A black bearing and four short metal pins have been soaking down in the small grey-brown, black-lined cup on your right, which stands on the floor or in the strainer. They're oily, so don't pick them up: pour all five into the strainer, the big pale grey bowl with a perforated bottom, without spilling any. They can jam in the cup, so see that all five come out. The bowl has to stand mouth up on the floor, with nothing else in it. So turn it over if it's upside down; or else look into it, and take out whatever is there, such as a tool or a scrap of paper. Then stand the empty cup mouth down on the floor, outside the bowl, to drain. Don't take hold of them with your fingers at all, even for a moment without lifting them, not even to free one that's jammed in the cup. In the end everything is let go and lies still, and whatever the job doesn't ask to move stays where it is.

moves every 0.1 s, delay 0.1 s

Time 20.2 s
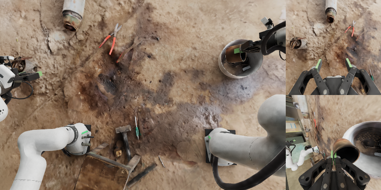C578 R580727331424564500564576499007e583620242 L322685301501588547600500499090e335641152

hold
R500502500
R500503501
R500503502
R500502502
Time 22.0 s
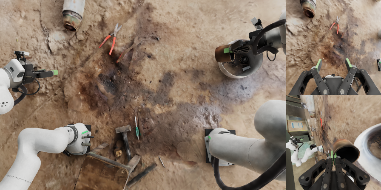C578 R564722330417555499555583499007e580619239 L345691304529589535596475485090e323633161

R466484493501502510493 L540502512495508488500
R461485493501502512493 L547503512495509486500
R467486493501501510493 L538502511496508489500
R467487493501500510493 L540503511496507488500
R466487493502500511493 L542502511495507487500
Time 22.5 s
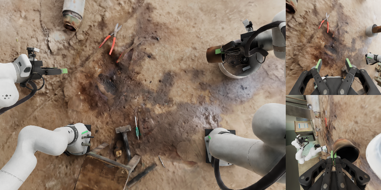C578 R554721329412548500548588498007e579618238 L359694306544586526589461479090e317628170

R463486494502501512493 L548502511495508486500
R468486494502501511493 L540502510496507489500
R467487494503500511493 L541503510496506489500
R466486493503500511493 L544503510495506488500
R463486493503501512493 L549502510495506486500
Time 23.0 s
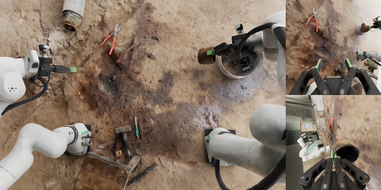C578 R543720328409540500540591497007e577618238 L374695307558580517581446475090e312623180

R469487494503501511493 L540502510496505489500
R468487494503500511493 L541503510496505489500
R468486494503500511493 L543503510495505488500
R464486494503501512493 L549503509495505486500
R470487495503501511493 L540504510496504489500
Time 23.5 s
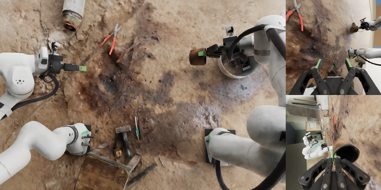C578 R532719326405532500532595497007e576618239 L389696308571570508569432475090e311620192

R469488494503501511493 L541505510496503490500
R468488495503501512493 L543505510496503489500
R465487495503501513493 L548505509496502488500
R470489496502500512493 L540506509497502490500
R469490496502500512493 L541508509496501491500
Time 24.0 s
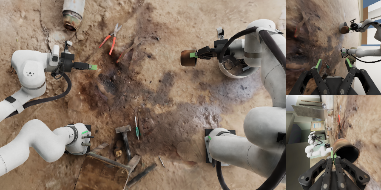C578 R521717325403524500524597498007e574618239 L405698308581558501557421478090e313617204

R468490497502500512493 L543508510496501490500
R465490497503501513493 L548508509495501489500
R471490497503501512493 L540508508496501491500
R470490496502501512493 L541510507496501491500
R470489497502501512493 L543510507495500490500
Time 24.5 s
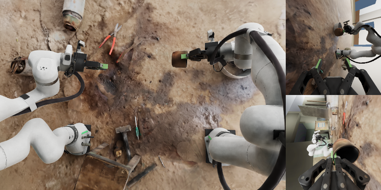C578 R510717323401515500515599498007e572619242 L420701309588548497547413483090e320615214

R467489497502501513493 L547511506495500488500
R472489497502501512493 L540511506496500491500
R470490497502501512493 L540514506496500491500
R469490497502501513493 L542516507496499491500
R466489497502501514493 L546518506495498490500
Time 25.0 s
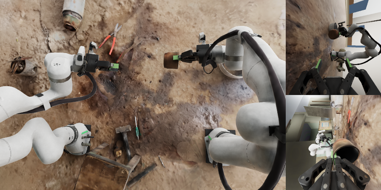C578 R499716322400506500506600498007e570620245 L434705309593536496536407490090e331614223

R472490497502501512493 L538516505496498493500
R472490498502501512493 L539519505497498494500
R473489499502501512493 L538518505497498495500
R474488500503502512493 L538518504498498495500
R476488500503501511493 L534517503498498495500
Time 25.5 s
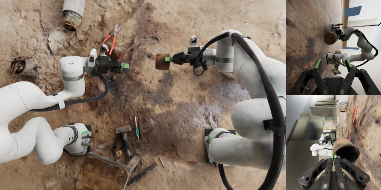C578 R489715320400498500498600497007e568622248 L447711309596527498527404497090e343616230

R480489501502501511493 L530515503499499496500
R483489502502501510493 L524513503
R486488503502501509493 L520510504
R488489504502501508493 L517507504
R489488504502501508493 L516505503
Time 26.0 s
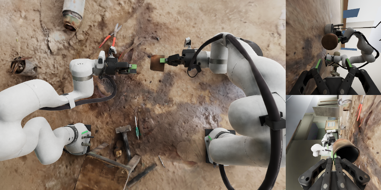C578 R483715319400492500492600497007e566623251 L455716309597524498524403500090e351618234

R489488504502501508493 L515505502
R489488504503501508493 L515505502
R489488504503501508493 L515506501
R491489504502501508493 L512505502
R493489504502502507493 L510504502
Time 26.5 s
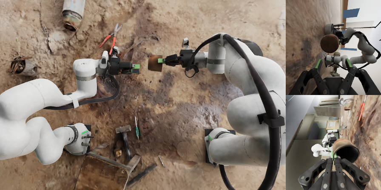C578 R480715319401490500490599498007e566624252 L458717310597524498524403500090e354620236

R495489504502502507493 L507502502
R496489504502501506493 L506501501
R497489503502501506493 L506500501
R497489503502501506493 L505500501
R497491503502501505493 L505500501
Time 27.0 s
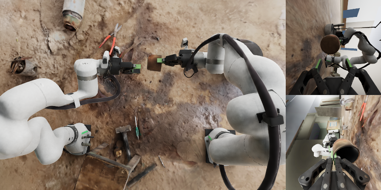C578 R479714319401488501488599498007e565624252 L459718310597524498524403499090e355620236

R499494503501501504493 L503501500
R500497502 L502501500
R502499502
R502500501
hold
